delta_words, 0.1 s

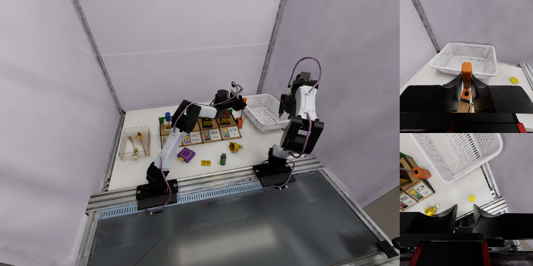R 462 528 714, 16 82 54, 96 0 -28, 44. L 279 556 883, 90 -4 43, 43 0 -90, 20. Camera 756, 0 68 74, 100 0 0

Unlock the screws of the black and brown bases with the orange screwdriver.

R right 0 tipaway 0 open 1 L left 1 down 1 tipleft 1 close 20
